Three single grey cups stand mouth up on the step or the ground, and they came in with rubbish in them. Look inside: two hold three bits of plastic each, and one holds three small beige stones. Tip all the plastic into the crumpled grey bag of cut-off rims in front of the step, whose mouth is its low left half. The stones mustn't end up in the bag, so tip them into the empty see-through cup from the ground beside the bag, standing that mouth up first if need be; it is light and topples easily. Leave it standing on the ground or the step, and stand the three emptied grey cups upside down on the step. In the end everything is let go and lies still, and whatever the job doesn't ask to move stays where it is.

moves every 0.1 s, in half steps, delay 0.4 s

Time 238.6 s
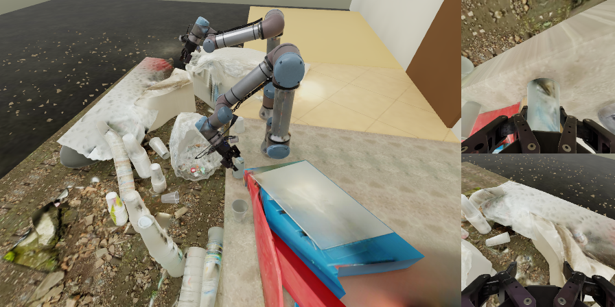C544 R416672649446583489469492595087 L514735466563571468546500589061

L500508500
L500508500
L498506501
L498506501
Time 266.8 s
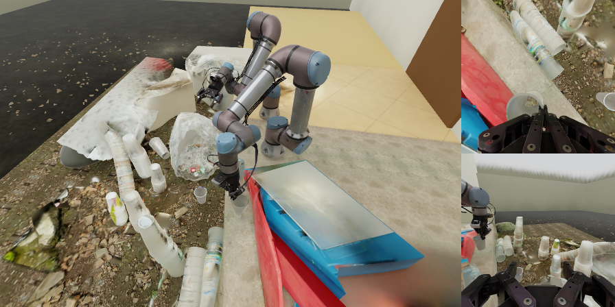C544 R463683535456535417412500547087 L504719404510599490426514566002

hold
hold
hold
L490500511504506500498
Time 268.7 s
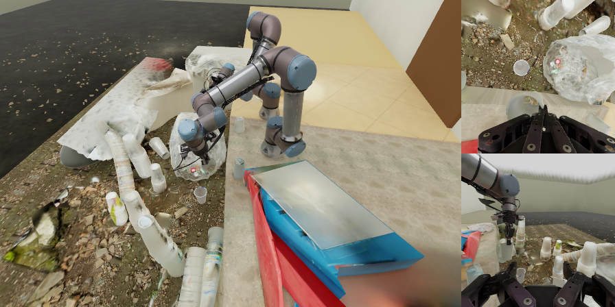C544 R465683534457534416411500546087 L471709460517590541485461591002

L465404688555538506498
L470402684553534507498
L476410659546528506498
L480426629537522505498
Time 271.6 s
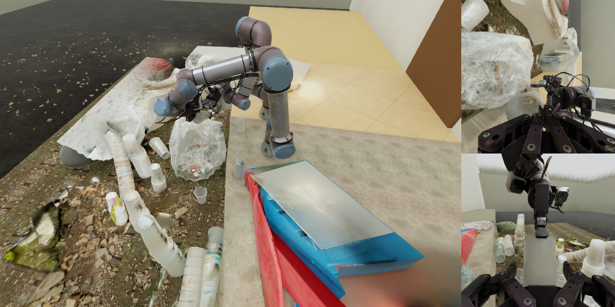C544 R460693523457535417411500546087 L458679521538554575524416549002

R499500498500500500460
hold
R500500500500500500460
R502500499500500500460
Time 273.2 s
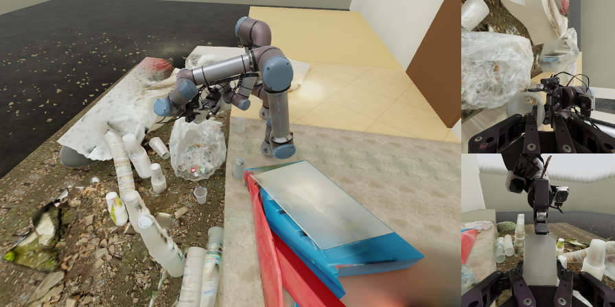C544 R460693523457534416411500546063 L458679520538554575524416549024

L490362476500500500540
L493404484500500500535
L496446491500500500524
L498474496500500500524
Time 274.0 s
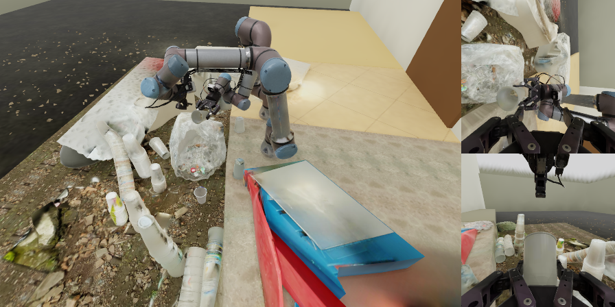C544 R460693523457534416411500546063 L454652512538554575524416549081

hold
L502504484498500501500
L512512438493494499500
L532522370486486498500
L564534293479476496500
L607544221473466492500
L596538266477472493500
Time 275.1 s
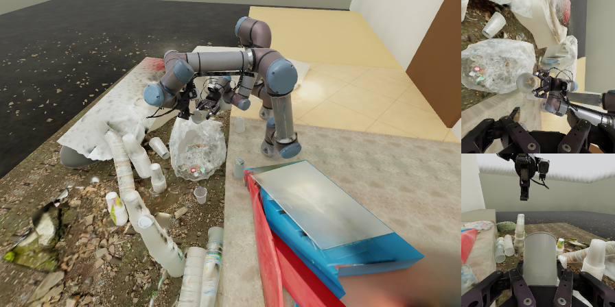C544 R460693523457534416411500546063 L460654490532560573519420557088

L682530298478470486500
L643522349484476488500
L695524327480472485500
L731524324479468481500
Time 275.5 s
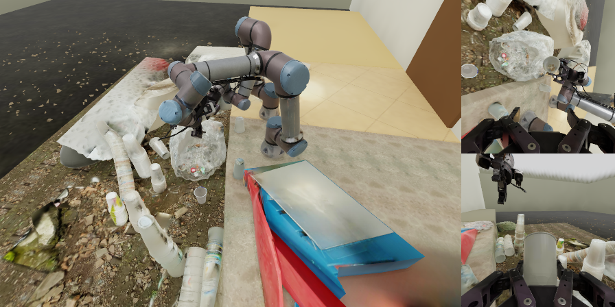C544 R460693523457534416411500546063 L475659462526565571508425566088

L693518363484474483500
L710518371484472483500
L694514395486476484500
L665510418489480485500
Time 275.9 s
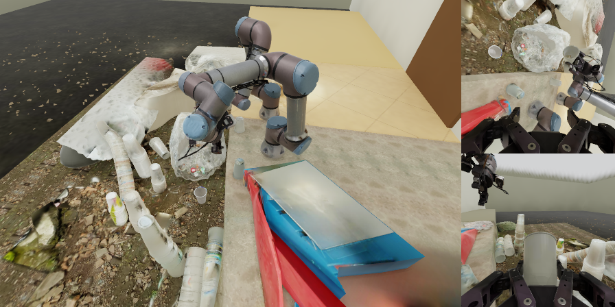C544 R460693523457534416411500546063 L495662441522570568496431572088

L618506446492486491500
L574504470495490493500
L540502487497494497500
L519500494
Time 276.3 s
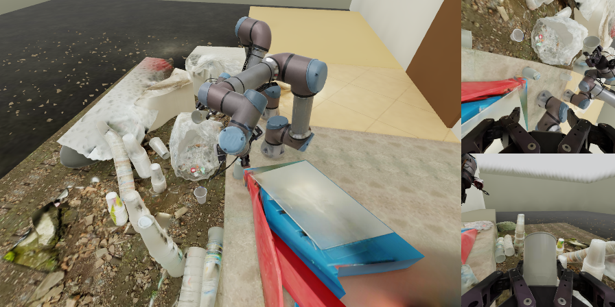C544 R460693523457534416411500546063 L519664424519573566483436575088

L508500499
L504500500
hold
hold
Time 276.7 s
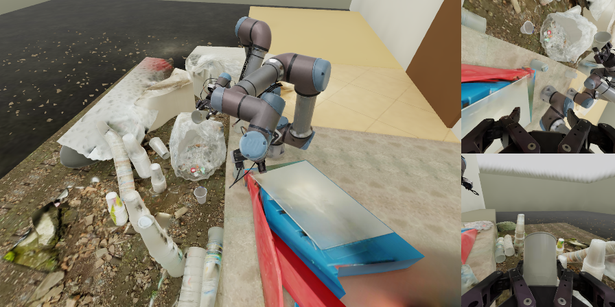C544 R460693523457534416411500546063 L531665419519574565477439576088

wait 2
R487518481503500497490
R457566438513500490490
R424636378527500482490
R400712323542500475490
R417688346536500478490
R423726331544498476490
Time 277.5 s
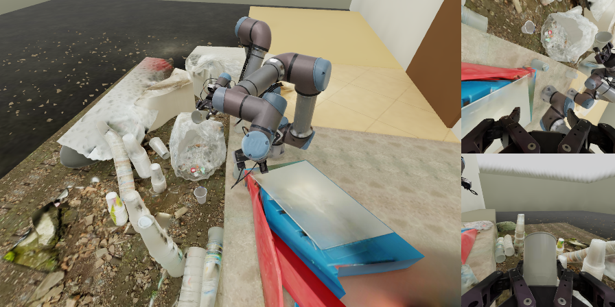C544 R460694522457535417411500546063 L531665419518574565476439576088

R449670378532498484490
R457684377535498485490
R470660397529498487490
R480620426523498492490
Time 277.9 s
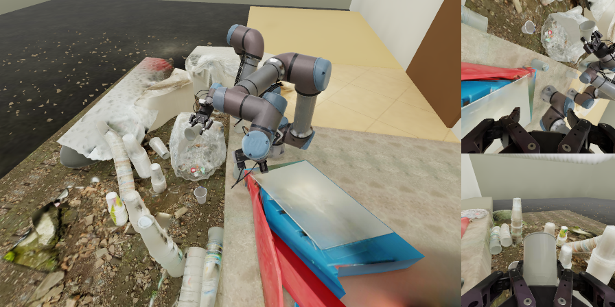C544 R449713505461549422411502546063 L531665419518574565476440576088

R489580450515500495490
R495544474509500496490
R499522487
R499510494
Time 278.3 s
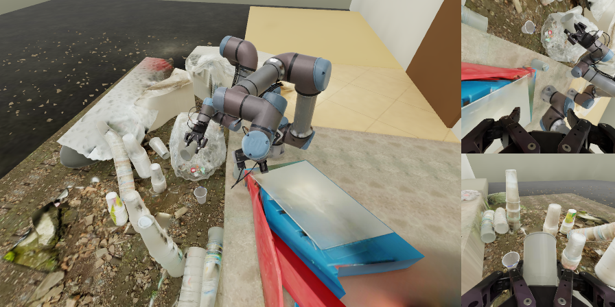C544 R444734491465562430411502545063 L531665419518574565476440576088

R499506498
R499502498
hold
hold
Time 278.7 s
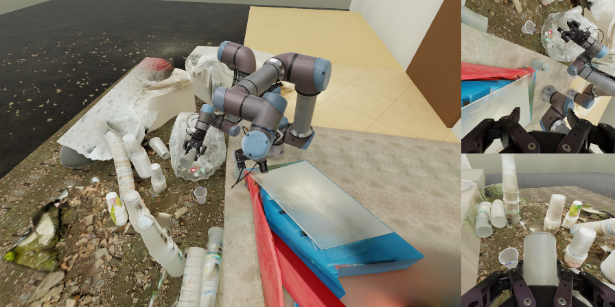C544 R443742486467566433411501545063 L531665419518574565476440576088

hold
R508506492502500499490
R515512485505500498490
R523516477507500497490
R529518472509500496490
R530520469511500495490
R532518468511500495490
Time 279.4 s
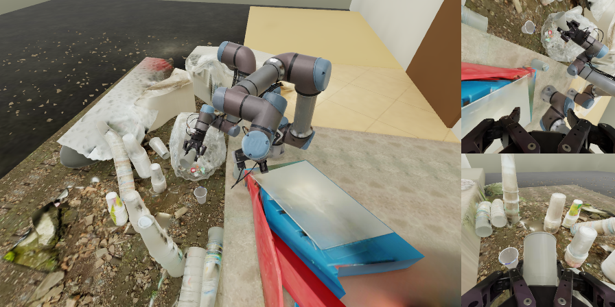C544 R443742486467567433411501545063 L531665419518574565476440576088

R532518468511500495490
R529514472509500496490
R529514472509500496490
R528514470509500496490
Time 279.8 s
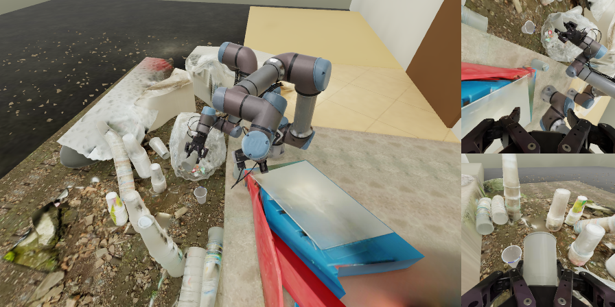C544 R446745483468570436411501545063 L531665419518574565476440576088

R530514469509500496490
R532516468509500496490
R532516468511500495490
R532516468511500495490
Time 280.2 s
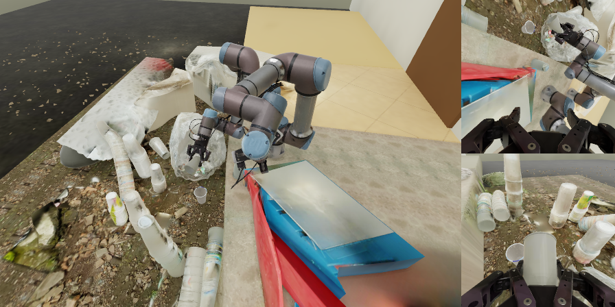C544 R450747479470573439411501545063 L531665419518574565476440576088

R532516468511500495490
R528514470509500496490
R528514470508500494490
R528514470508500494490
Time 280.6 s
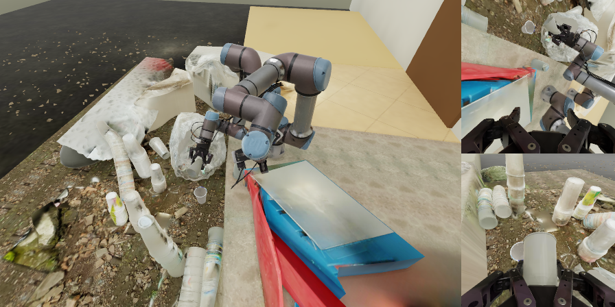C544 R453749476471576442411501545063 L531665419518574565476440576088

R530516469508500494490
R532518468511500495490
R532520468511500495490
R532522468511500495490
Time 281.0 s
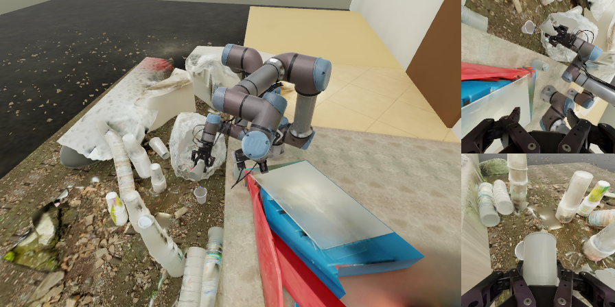C544 R457751472473579445411501545063 L531665419518574565476440576088

R532522468511500495490
R530520474509500496490
R519526479513500494490
R511532480517500490490
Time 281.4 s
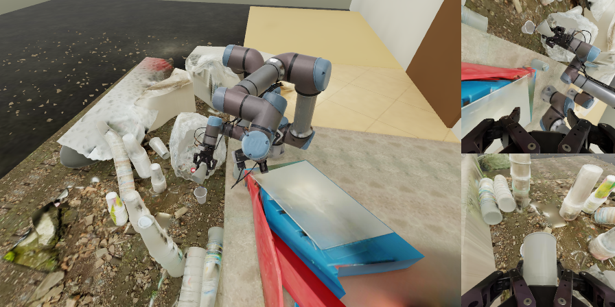C544 R461753468475582449411501546063 L531665419518574565476440576088

R503528488514500492490
R499532487517500490490
R497536488519500489490
R498528490516500493490
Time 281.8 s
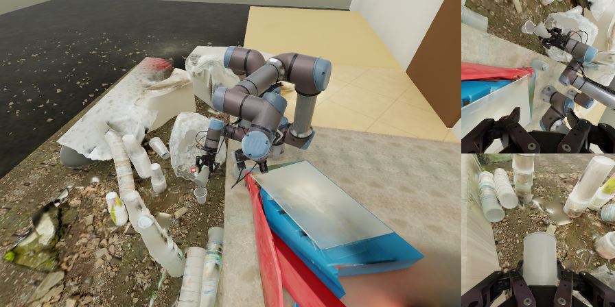C544 R464756465476585452411501546063 L531665419518574565476440576088

R497524493515500494490
R497518493515500494490
R497514493515500494490
R497512493515500494490
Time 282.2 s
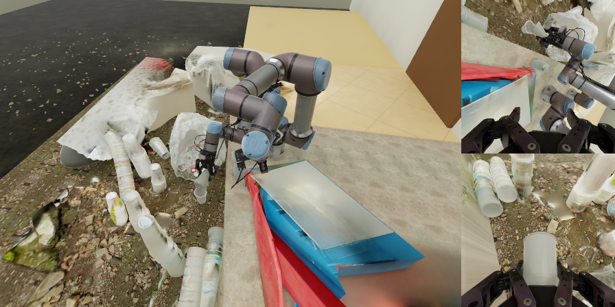C544 R464760464480589459411501546063 L531665419518574565476440576088

R497508493512500493490
R498504495512500493490
R498502495510500493490
R498500496511500495490
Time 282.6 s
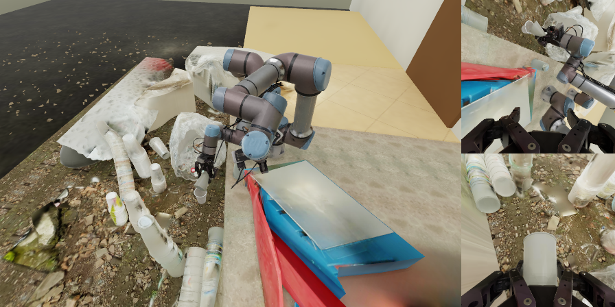C544 R463762463482592464411501546063 L531665419518574565476440576088

R497500497511500495490
R497500497511500495490
R497498497511500495490
R498498496511500495490
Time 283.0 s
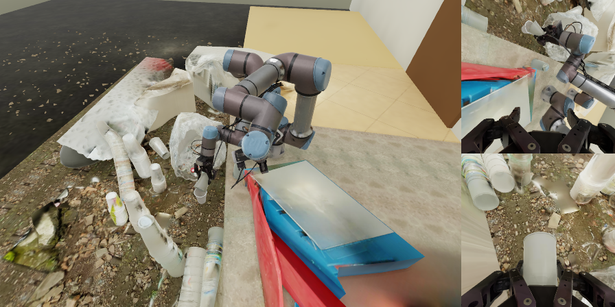C544 R463763462485594469411501546063 L531665419518574565476440576088

R498498496511500495490
R498500496511500495490
R498500496511500495490
R498500496510500493490
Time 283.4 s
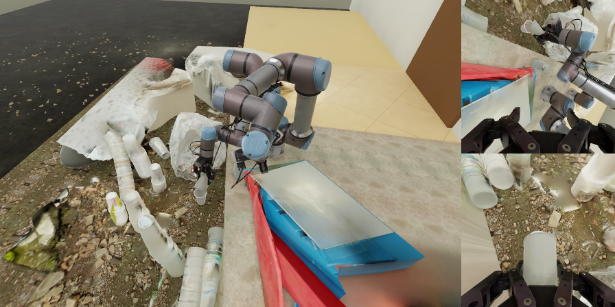C544 R463763461487595473411501546063 L531665419518574565476440576088

R498498495512500493490
R497498493514500492490
R494494492521500488490
R493492488528500485490
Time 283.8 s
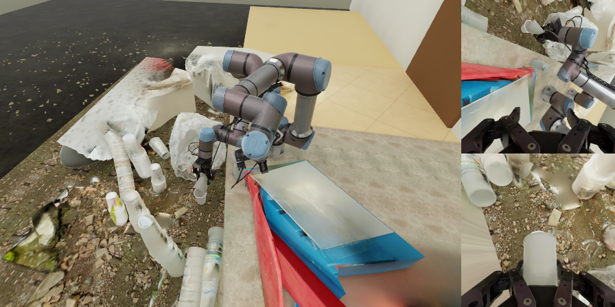C544 R463762461489597478411500546063 L531665419518574565476440576088

R492490486534500483490
R491488484538500481490
R490484483545500478490
R487480481550500474490
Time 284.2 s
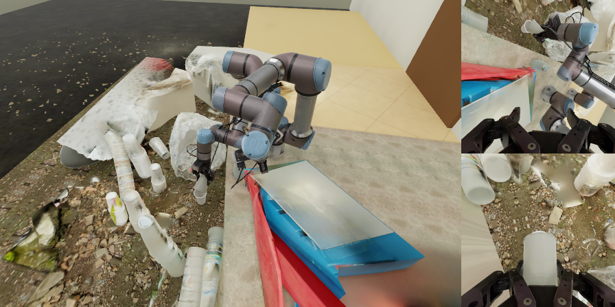C544 R462762460492598484411501546063 L531665419518574565476440576088

R487476481553500472490
R487474480557500471490
R489476481557500471490
R490480483559500470490
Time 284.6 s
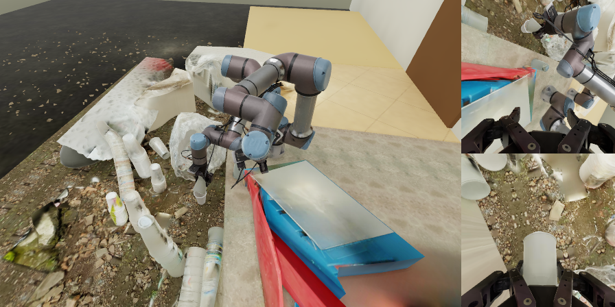C544 R461761458500600499411501546063 L531665419518574565476440576088

R502450504550500474490
R512420527541500480490
R526392554532500484490
R535374574523500488490
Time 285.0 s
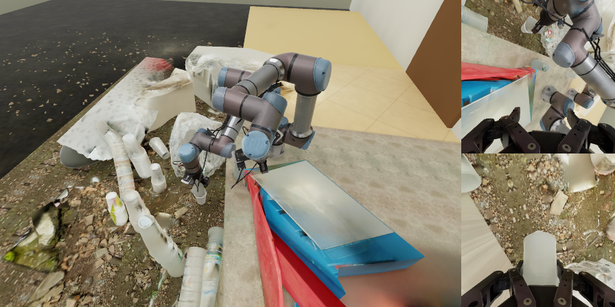C544 R460758455512597522411500546063 L531665419518574565476440576088

R545356576520506487490
R551336571517510488490
R543370553513510490490
R559378559513514490490
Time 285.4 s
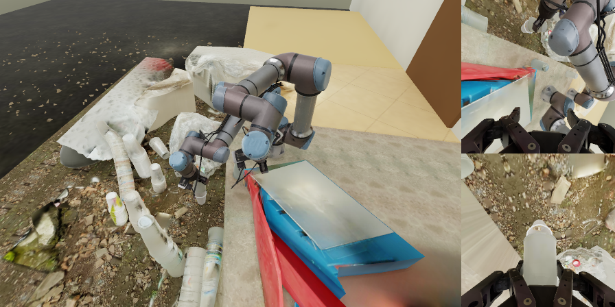C544 R461750457521589540411500546063 L531665419518574565476440576088

R573382566511514491490
R589376579511516491490
R603372590513516490490
R582400571509512492490
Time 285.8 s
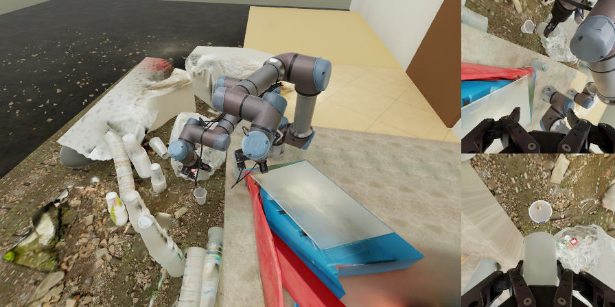C544 R466733465526585546413501549063 L531665419518574565476440576088

R558430551507508495490
R533460531503504497490
R518480516
R510490507
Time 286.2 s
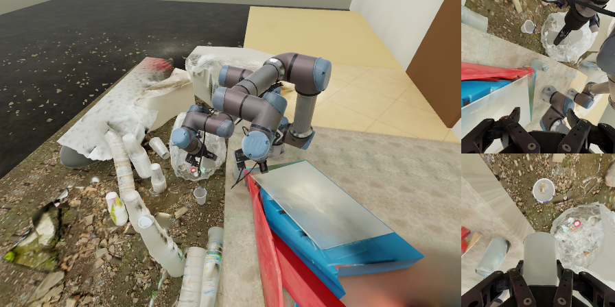C544 R476719473533582548416502554063 L531665419518574565476440576088

R506494504
R503496501
hold
hold
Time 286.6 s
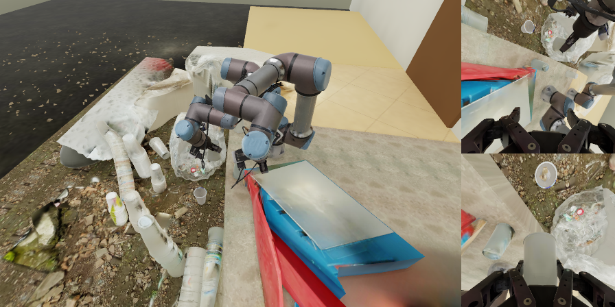C544 R481713478535580549417502556063 L531665419518574565476440576088

R505502502
R519512509502502499490
R540526522505506498490
R564544537507508495490
R589560557508510494490
R609574579510512493490
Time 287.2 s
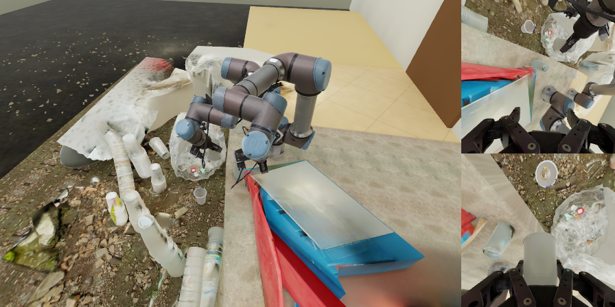C544 R482712479536580549417503556063 L531665419518574565476440576088

R624582598512514493490
R631586615514514492490
R633584623515514494490
R624576622513514494490
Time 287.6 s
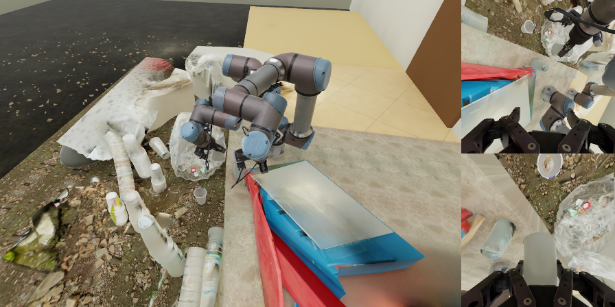C544 R488717482538578550419502559062 L531665419518574565476440576088

R606564613511512495490
R581548589509510496490
R553530562505506498490
R531518536
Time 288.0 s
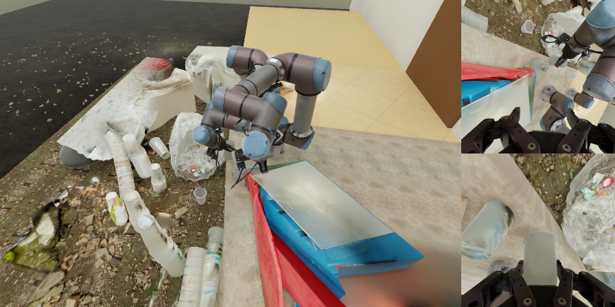C544 R503727495544574551423502563062 L531665419518574565476440576088

R517508519
R508504509
R504502505
hold
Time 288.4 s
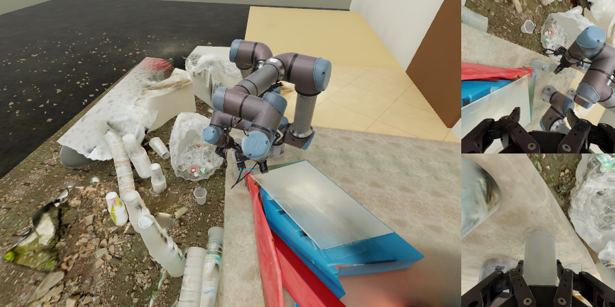C544 R514733506547571553425500567062 L531665419518574565476440576088

hold
hold
hold
R502502499
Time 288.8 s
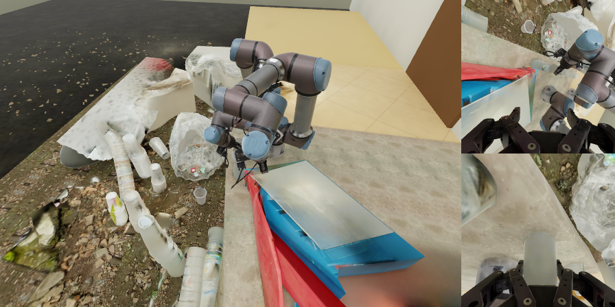C544 R515734508547571553426500567062 L531665419518574565476440576088

R500504500
R500506500
R499506498
R500506500
R500508500
R500510500
R500510500
R500510500
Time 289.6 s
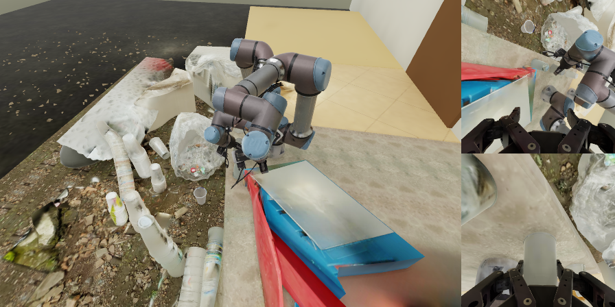C544 R516735508547571552426500567062 L531665419518574565476440576088

R500510500
R500510500
R500510500
R500510500
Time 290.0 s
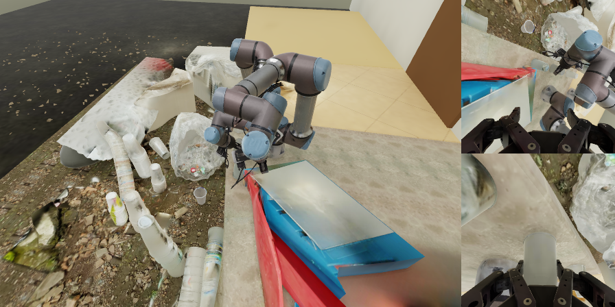C544 R516735508547571552426500567062 L531665419518574565476440576088

R500510500
R500510500
R500508500
R500510500
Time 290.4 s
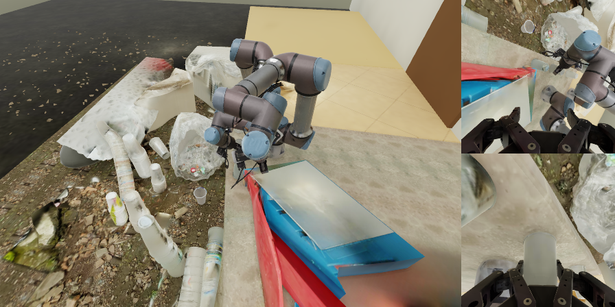C544 R516736508547571552426500567062 L531665419518574565476440576088

R500510500
R501510502
R501510502
R501510502
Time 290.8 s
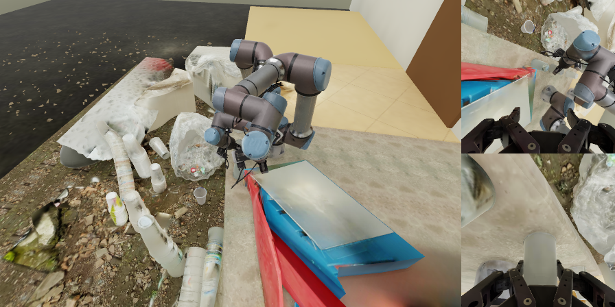C544 R516737508547571552426500567062 L531665419518574565476440576088

R500510500
R500510500
R500510500
R500510500
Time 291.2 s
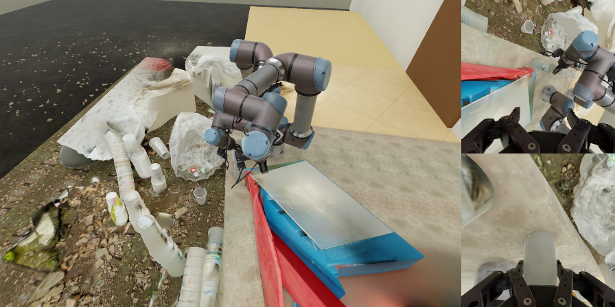C544 R516738508547571552426500567062 L531665419518574565476440576088

R500510500
R500510500
R500500500
hold
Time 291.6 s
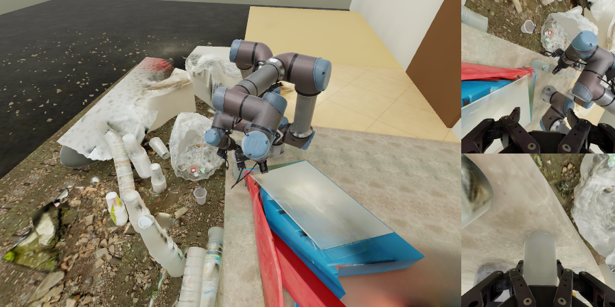C544 R516739508547571552426500567062 L531665419518574565476440576088

R500498500
R498496501
R498496501
hold
R497498499500500500525
R497498499500500500525
R497498499500500500525
R497498499500500500525
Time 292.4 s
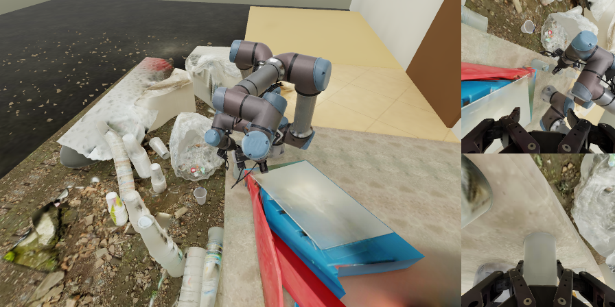C544 R516739508547571552426500567062 L531665419518574565476440576088

R499468498500500500522
R500436500500500500507
R500400500
R500372500
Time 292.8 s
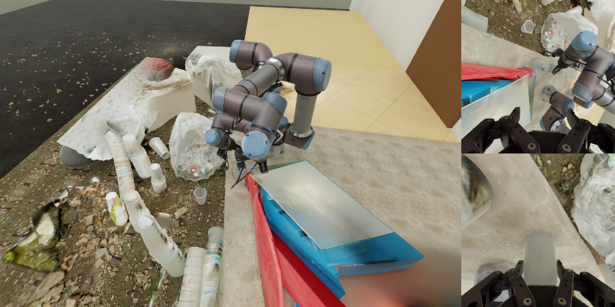C544 R516738508547571552426500567072 L531665419518574565476440576088

R500354500
R501346502
R501380502
R501416502
